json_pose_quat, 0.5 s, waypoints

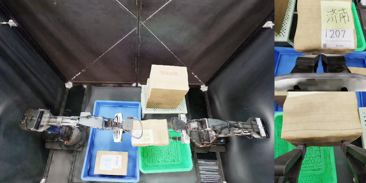R -4 -196 284, -2 66 -75, 100 2 -1, 64. L 1 44 269, 1 -62 -78, -100 -3 1, 0. Camera -166 8 1139, 44 -1 -90, 1 -100 2
{"right": {"position": [-0.004, -0.196, 0.284], "rotation": [0.253, -0.658, -0.666, -0.243], "gripper": 0.064}, "left": {"position": [0.001, 0.044, 0.269], "rotation": [0.233, 0.678, -0.657, 0.231], "gripper": 0.000}}

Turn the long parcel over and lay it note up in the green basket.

{"right": {"position": [-0.034, -0.247, 0.264], "rotation": [0.219, -0.660, -0.686, -0.217]}, "left": {"position": [-0.028, -0.026, 0.259], "rotation": [0.206, 0.691, -0.656, 0.223]}}
